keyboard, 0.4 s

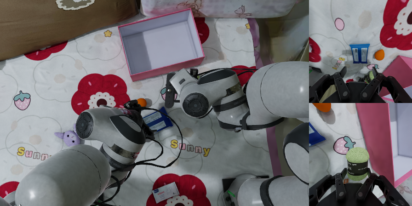R 143 1070 317, 9 90 43, 6 -43 90, 75. L -18 1030 174, 45 87 18, -42 3 91, 89. Camera 1111, 0 97 22, 100 0 0

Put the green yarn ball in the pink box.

R> a1 x45
